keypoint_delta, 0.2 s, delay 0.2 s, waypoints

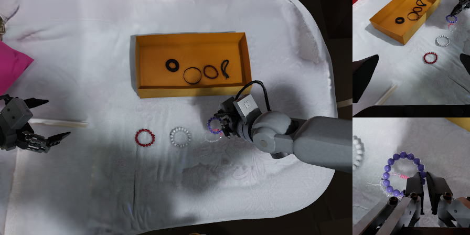R 144 1050 364, -26 88 39, 84 0 55, 10. L -273 787 285, 62 61 48, 61 1 -79, 98. Camera 1104, 0 94 34, 100 0 0

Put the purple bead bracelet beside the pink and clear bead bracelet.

R515500498510501507494501496 L500500500
